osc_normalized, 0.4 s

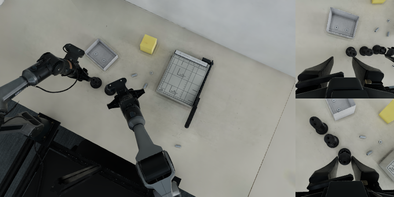R 280 29 70, 26 31 -92, 77 -64 0, 35. L 283 240 119, 22 -6 -97, -8 -100 4, 52. Camera 130 -156 1101, 17 8 -98, 43 -90 0

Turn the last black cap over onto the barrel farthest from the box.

[0.000, -0.006, -0.030, 0.000, 0.000, 0.000, 0.55, 0.000, 0.000, 0.000, 0.000, 0.000, 0.000, -0.04]
